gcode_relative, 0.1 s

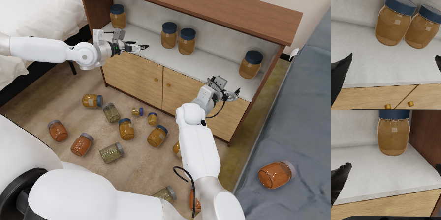R 732 -328 499, 97 -18 -17, -19 -98 0, 101. L 732 123 511, 91 -32 -28, -22 -92 32, 100. Camera 6 -415 1171, 53 29 -80, 51 -86 3

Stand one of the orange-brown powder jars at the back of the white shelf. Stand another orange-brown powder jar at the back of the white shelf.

T1 G91 G1 X-8.0 Y8.2 Z-7.2 A0.7 B2.1 C0.3 S101.0
T2 G91 G1 X-8.7 Y0.8 Z-11.0 A-2.5 B0.9 C0.4 S100.6
